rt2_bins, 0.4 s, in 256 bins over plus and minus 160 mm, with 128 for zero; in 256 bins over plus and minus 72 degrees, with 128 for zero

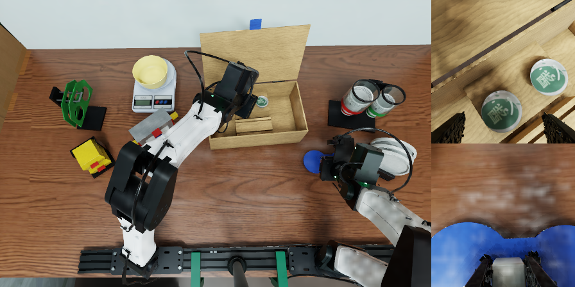R 295 -297 28, 61 0 -79, -1 -100 0, 20. L 466 -28 120, 56 -33 -76, -51 -86 0, 54. Camera 64 34 799, 35 3 -94, 1 -100 -3

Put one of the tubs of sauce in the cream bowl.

0 128 128 128 128 128 128 207 134 128 113 130 130 129 99
